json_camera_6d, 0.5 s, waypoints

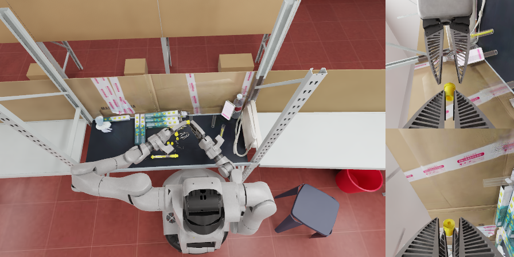R -4 -25 1396, -61 -77 18, -21 38 90, 37. L -51 -30 1387, 77 -53 36, -22 31 92, 15. Camera 1453, 0 -46 -89
{"right": {"position": [-0.004, -0.025, 1.396], "rotation": [0.761, -0.516, 0.395, -0.211, 0.378, 0.901], "gripper": 0.037}, "left": {"position": [-0.051, -0.030, 1.387], "rotation": [0.603, 0.789, -0.119, -0.222, 0.310, 0.924], "gripper": 0.015}}

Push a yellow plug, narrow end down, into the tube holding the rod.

{"right": {"position": [-0.016, -0.034, 1.398], "rotation": [0.764, -0.516, 0.387, -0.208, 0.371, 0.905], "gripper": 0.015}, "left": {"position": [-0.051, -0.030, 1.387], "rotation": [0.603, 0.788, -0.120, -0.222, 0.311, 0.924], "gripper": 0.010}}
